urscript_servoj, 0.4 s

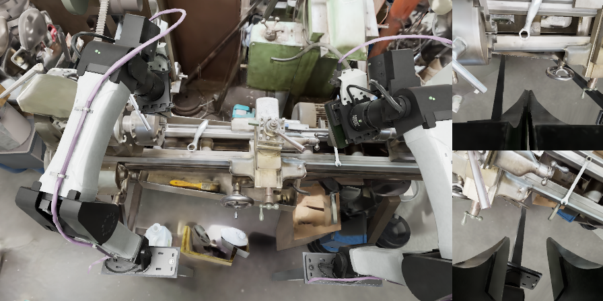R joints 9 80 92 -74 -7 -13, 279 -221 256, 42 20 -88, 41 -91 -1, 45. L joints -11 94 108 -78 2 -16, 328 199 266, 41 -12 -90, 4 -99 15, 0. Camera -46 38 817, 44 2 -90, 4 -100 0
servoj([0.1654, 1.4045, 1.5994, -1.2947, -0.1273, -0.2251]) # right
rq_move(123) # right
servoj([-0.1933, 1.6442, 1.8765, -1.3591, 0.0374, -0.2758]) # left
rq_move(255) # left

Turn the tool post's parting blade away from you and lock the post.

servoj([0.3148, 1.3822, 1.5159, -1.1630, -0.1831, -0.2961]) # right
rq_move(125) # right
servoj([-0.3206, 1.7956, 1.9531, -1.2634, 0.0157, -0.4889]) # left
